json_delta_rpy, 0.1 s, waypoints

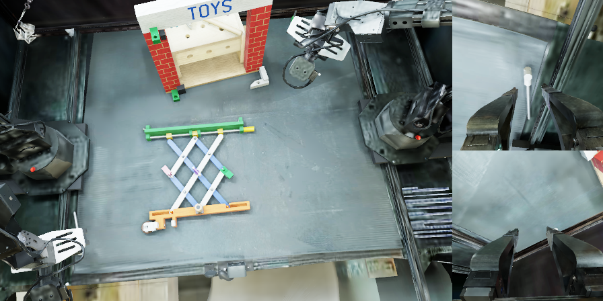R 218 -243 104, 33 -3 -94, 54 83 16, 35. L -240 383 45, -3 0 -100, -26 97 0, 29. Camera -290 14 818, 32 -2 -95, -8 -100 -1

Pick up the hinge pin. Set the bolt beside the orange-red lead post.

{"right": {"position": {"x": 45.5, "y": -6.5, "z": -15.5}, "rotation": {"roll": -3.4, "pitch": -0.3, "yaw": 1.5}, "grip": 0.59}, "left": {"position": {"x": -2.1, "y": -1.5, "z": 1.4}, "rotation": {"roll": -0.6, "pitch": 0.3, "yaw": 0.8}, "grip": 0.47}}
